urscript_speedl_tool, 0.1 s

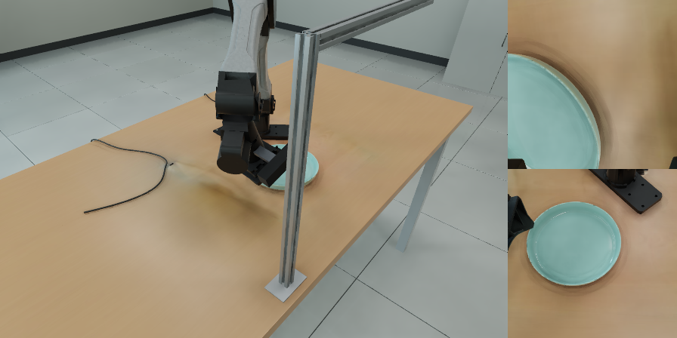R -7 492 671, 29 92 26, -68 39 -62, 34. Camera 542, 0 59 80, 100 0 0

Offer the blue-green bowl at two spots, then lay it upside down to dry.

speedl(in_tool([0.009, 0.010, 0.025, 0.00, 0.00, 0.00]), a=5)
rq_move(137)
